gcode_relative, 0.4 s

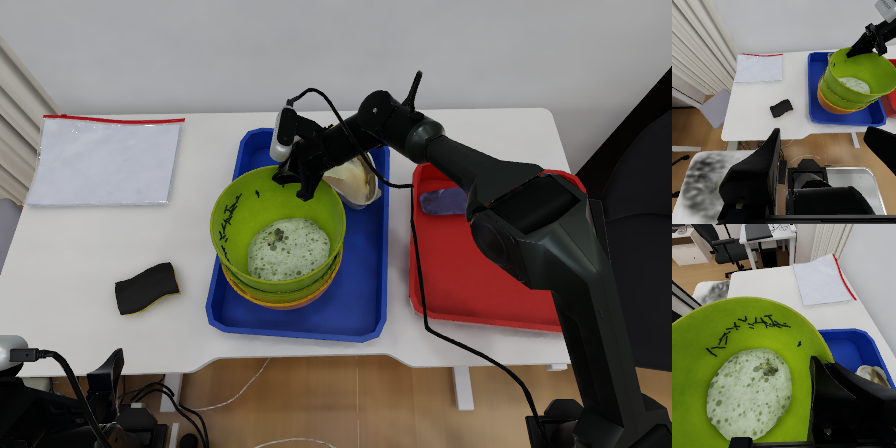R 422 105 215, 3 73 -68, 99 -9 -5, 6. L 91 306 363, 71 3 -70, 0 -100 -3, 100. Camera 7 17 849, 45 -1 -89, -1 -100 0

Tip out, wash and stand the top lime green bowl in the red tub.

T1 G91 G1 X0.3 Y-0.6 Z39.3 A0.0 B-0.3 C-0.2 S0.0
